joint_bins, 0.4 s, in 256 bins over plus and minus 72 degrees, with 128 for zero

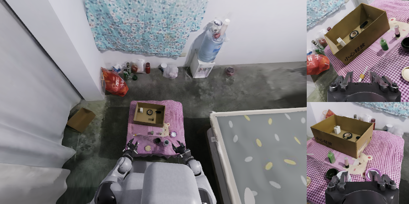R joints -97 59 27 122 16 -29 -11, 360 -167 170, 69 37 -62, 47 -88 -1, 47. L joints 95 -62 -15 -127 17 41 5, 353 175 165, 73 -11 -68, -52 -73 -44, 37. Camera 78 26 1446, 46 1 -89, 7 -100 2

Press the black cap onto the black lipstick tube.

162 110 111 108 133 130 103 102 97 123 141 136 198 125 195 103
